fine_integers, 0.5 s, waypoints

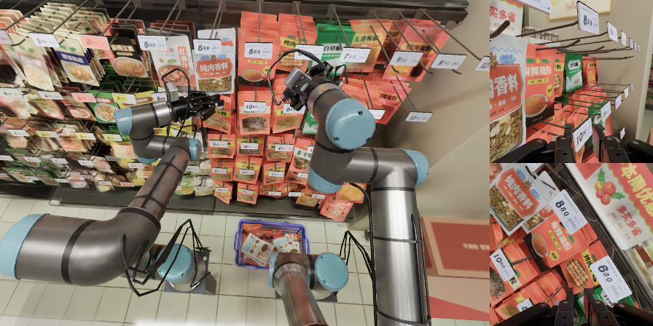R 421 -99 1512, 91 10 -41, 40 -52 75, 15. L 480 150 1362, 51 -85 -15, -85 -52 3, 26. Camera -129 43 1941, 53 1 -85, 5 -100 2
42091,-9893,151176,19825,11916,13570,1513,47967,14979,136249,17470,-9447,14693,2644

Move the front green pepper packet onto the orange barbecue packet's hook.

47681,-18019,156505,16803,14342,8820,1539,49828,-640,136662,17637,-8619,16041,2609
